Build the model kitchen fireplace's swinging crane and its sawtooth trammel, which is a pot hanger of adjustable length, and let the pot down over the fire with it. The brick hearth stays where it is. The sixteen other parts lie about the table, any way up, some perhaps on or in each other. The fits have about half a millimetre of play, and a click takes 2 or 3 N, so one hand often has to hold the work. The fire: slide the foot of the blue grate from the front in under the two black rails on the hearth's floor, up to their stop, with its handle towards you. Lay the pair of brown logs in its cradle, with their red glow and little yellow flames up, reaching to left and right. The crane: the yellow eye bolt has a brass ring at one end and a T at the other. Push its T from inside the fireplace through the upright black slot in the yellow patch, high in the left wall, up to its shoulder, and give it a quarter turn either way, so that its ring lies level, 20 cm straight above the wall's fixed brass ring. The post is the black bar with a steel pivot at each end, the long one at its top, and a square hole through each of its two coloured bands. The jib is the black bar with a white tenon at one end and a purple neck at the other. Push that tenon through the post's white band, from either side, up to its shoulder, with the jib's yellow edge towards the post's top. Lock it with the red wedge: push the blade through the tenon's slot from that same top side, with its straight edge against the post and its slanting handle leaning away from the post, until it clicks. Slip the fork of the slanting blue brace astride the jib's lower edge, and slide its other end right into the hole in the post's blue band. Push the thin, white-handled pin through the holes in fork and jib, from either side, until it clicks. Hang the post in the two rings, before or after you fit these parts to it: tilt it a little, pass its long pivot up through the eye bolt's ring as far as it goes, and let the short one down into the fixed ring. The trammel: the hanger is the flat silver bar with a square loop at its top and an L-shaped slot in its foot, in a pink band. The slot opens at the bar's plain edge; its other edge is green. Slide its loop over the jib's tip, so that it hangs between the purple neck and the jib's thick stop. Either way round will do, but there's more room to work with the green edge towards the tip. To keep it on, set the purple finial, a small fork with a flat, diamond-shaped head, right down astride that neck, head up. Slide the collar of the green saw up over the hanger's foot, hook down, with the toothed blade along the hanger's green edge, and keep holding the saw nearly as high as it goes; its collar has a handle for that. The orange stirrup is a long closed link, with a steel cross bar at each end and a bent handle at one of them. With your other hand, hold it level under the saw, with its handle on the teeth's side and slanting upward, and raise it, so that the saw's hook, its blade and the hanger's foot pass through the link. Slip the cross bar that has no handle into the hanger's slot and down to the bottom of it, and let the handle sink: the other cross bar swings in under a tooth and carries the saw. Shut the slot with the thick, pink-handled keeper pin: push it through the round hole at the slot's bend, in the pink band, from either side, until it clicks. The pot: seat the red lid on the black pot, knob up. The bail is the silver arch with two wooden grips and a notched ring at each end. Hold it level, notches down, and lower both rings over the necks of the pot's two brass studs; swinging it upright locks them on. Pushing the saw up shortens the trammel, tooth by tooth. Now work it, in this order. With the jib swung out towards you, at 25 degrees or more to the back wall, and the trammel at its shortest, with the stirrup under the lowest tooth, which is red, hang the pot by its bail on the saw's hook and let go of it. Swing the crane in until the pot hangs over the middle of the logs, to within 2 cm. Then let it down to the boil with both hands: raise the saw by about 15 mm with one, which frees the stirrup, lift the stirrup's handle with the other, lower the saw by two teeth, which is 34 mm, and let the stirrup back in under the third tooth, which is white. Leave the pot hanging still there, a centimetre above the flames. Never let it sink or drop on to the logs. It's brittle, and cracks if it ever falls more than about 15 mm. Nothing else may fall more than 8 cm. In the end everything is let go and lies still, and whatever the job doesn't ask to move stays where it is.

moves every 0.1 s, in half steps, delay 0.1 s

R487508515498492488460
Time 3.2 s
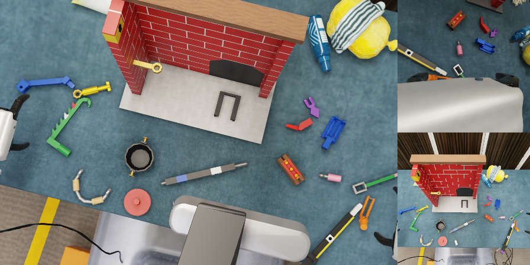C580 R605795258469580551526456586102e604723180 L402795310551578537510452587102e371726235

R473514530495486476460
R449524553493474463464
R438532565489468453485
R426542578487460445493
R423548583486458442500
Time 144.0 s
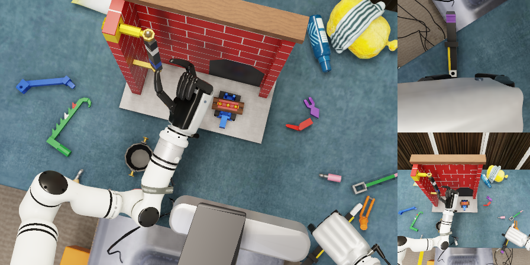C580 R576818242496600497429499570036e604716203 L484759330437474573576499565027e428756265

R515544485
R506534491 Le507490507
R497518496 Le507490507
R498506498
hold
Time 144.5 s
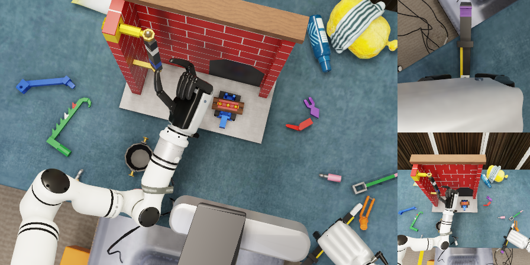C580 R580826239497600498428500569036e604725200 L484759330437474573576499565027e429755266

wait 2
R498514500
R498528498
R498532498
R498526498
R498520500
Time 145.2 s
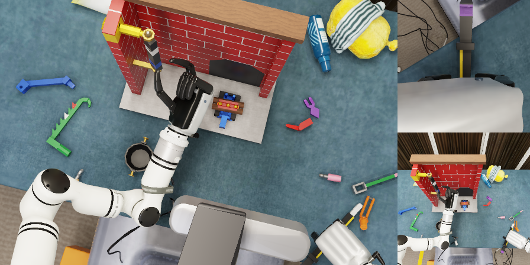C580 R580831239497600498428499569036e603730200 L484759330437474573576499565027e429755266

R498514500
R498512500
R498512500
R498514500
R498510500
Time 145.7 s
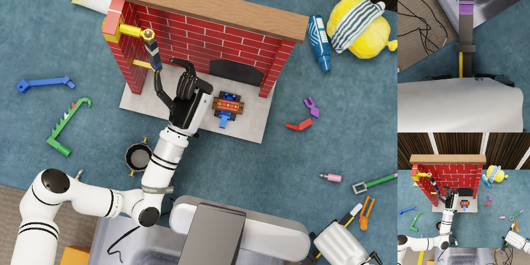C580 R580835239497600498428499569036e603733200 L484759330437474573576499565027e429755266

R498506500500502500495
R498504500500502500495
R498504500500500500489
R498504500500500500491
R500504500500500500488
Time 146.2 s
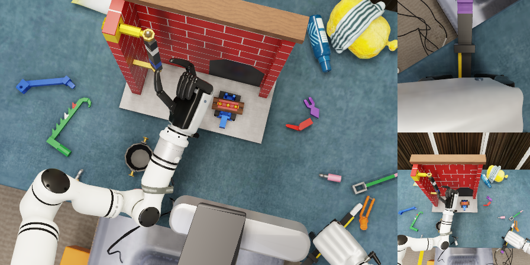C580 R579836239497600498428499570030e602735199 L484759330437474573576499565027e429755266

R500504500500500500492
R500504500500500500479
R498502500500500502483
R498502500500500502486
R498502498498500500486
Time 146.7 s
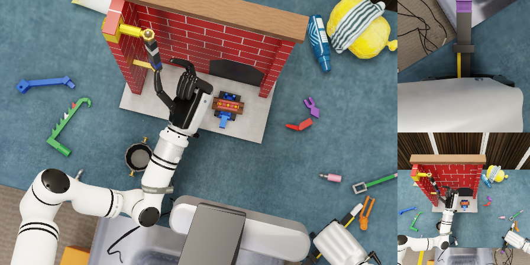C580 R580836239497600498428499570018e602735199 L484759330437474573576499565027e429755266

R498502498498500500486
hold
hold
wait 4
R500482498 L511506492504504511505
R500464498 L521512484509510525505
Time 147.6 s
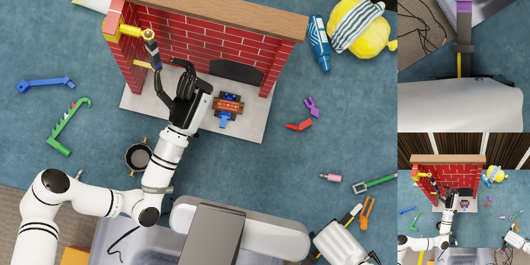C580 R579836239497600498428499570018e602734200 L484759330437473573576500565028e428754266

R489440515493512505490 L535522471514516542500
R475428529486522511490 L541530461518520551500
R459424549474536522490 L550542453520524561500
R448428557465546529490 L553548449522526567500
R443438562463550530490 L551554447522526569500
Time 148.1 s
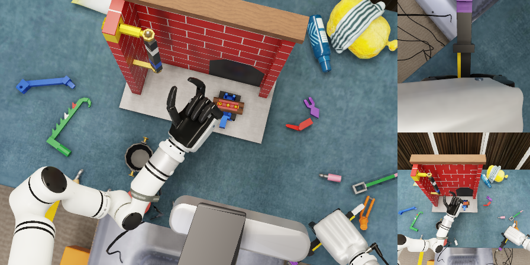C580 R574822245484597484444504582018e603717205 L494766321468441574580524555029e426752268

R442450558461550530490 L552556443522528567500e505462524
R444460556461550530490 L550562443522528567500e511458524
R446466556463548530490 L546566444522528569500
R443472552461548530490 L540570445522526567500
R443476552461548530490 L538570446520526567500
